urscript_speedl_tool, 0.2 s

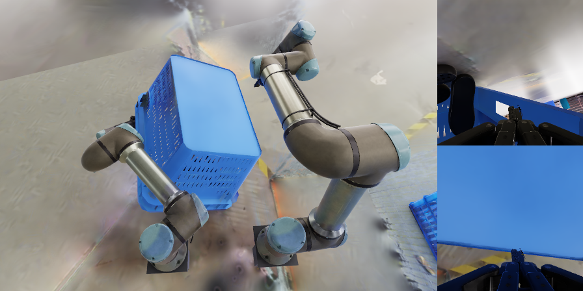R 168 778 794, -39 91 12, -29 -25 92, 1. L -484 1252 956, 58 41 71, -65 -29 70, 1. Camera 1458, -1 85 52, 100 1 0

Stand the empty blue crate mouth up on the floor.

speedl(in_tool([0.000, 0.000, 0.000, 0.00, 0.00, 0.00]), a=5) # right
rq_move(255) # right
speedl(in_tool([-0.007, 0.001, 0.023, 0.06, 0.02, -0.01]), a=5) # left
rq_move(249) # left
